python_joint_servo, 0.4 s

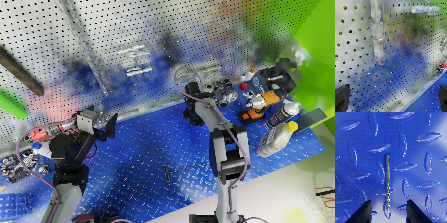R joints 12 128 96 -52 7 45, 444 -158 45, 13 -9 -99, -55 -84 1, 34. L joints 7 64 29 29 28 2, 367 199 276, 93 -35 -9, -35 -94 1, 89. Camera 71 -22 892, 44 -1 -90, 0 -100 1
right.servo_j([0.206, 2.235, 1.681, -0.908, 0.116, 0.780])
right.gripper.move(0.034)
left.servo_j([0.122, 1.111, 0.503, 0.503, 0.483, 0.041])
left.gripper.move(0.089)

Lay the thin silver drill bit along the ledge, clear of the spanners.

left.servo_j([0.120, 1.087, 0.478, 0.533, 0.506, 0.031])
